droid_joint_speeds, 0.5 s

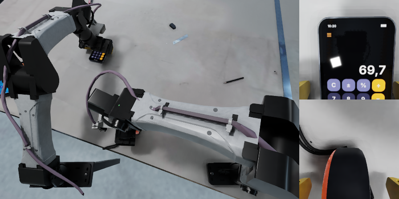R joints 66 118 88 -52 -4 -22, 161 82 52, -1 17 -99, 100 -3 -1, 83. L joints -5 147 128 -52 3 9, 565 250 13, 30 -8 -95, -25 -97 0, 94. Camera 69 2 561, 37 -1 -93, -1 -100 1

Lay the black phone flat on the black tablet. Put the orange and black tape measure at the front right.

[0.00, -0.01, -0.01, 0.01, 0.00, 0.01, 0.12, 0.00, 0.00, 0.01, -0.01, 0.00, 0.00, 0.00]
